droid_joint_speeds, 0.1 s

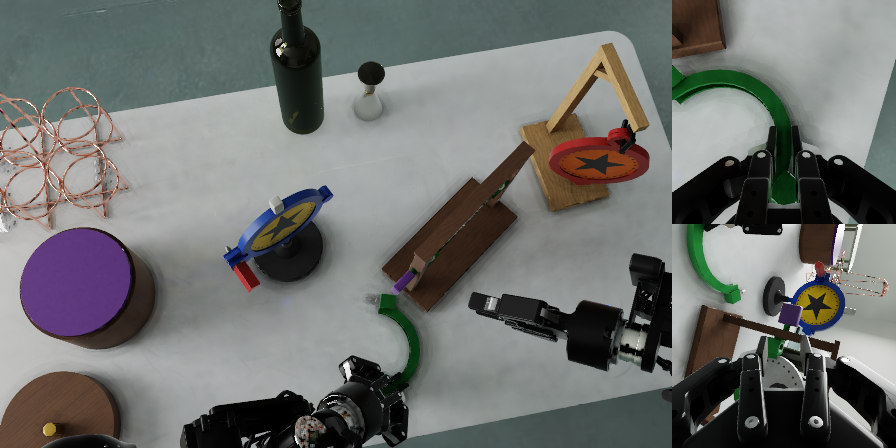R joints 32 -60 15 97 -45 18 21, 327 -173 167, 45 79 -42, 11 41 90, 35. L joints -47 4 5 -90 -70 25 -26, 253 -63 18, 26 -55 -79, -91 -42 0, 15. Camera 202 34 1011, 29 -4 -96, -14 -99 0

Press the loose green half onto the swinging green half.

[0.03, 0.47, -0.07, -0.39, -0.64, -0.08, 0.35, 0.59, -0.14, 0.20, -0.20, -0.48, -0.22, 0.25, -0.23, 1.00]
